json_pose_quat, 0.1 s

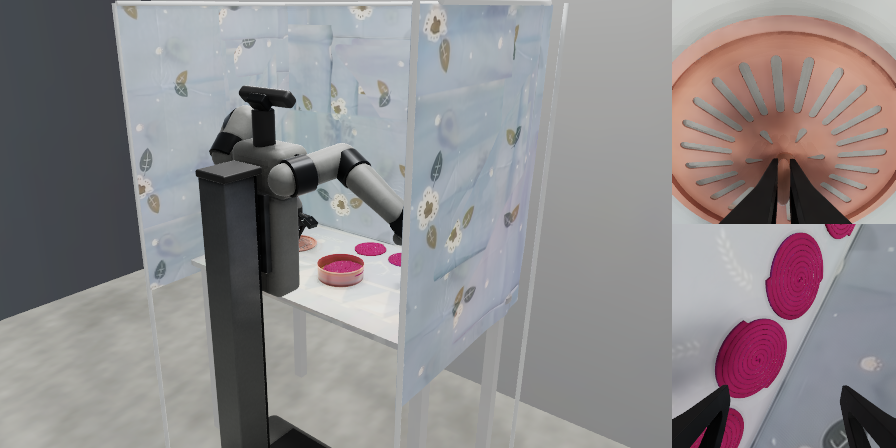R 486 -206 130, 55 49 -68, 50 45 74, 69. L 454 343 21, 0 0 -100, -99 12 0, 7. Camera -1073 -1116 852, 72 60 -34, 64 -77 0
{"right": {"position": [0.486, -0.206, 0.130], "rotation": [0.165, 0.374, 0.836, 0.366], "gripper": 0.069}, "left": {"position": [0.454, 0.343, 0.021], "rotation": [0.002, 0.664, -0.748, -0.001], "gripper": 0.007}}

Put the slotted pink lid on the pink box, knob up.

{"right": {"gripper": 0.070}, "left": {"position": [0.452, 0.343, 0.044], "gripper": 0.000}}
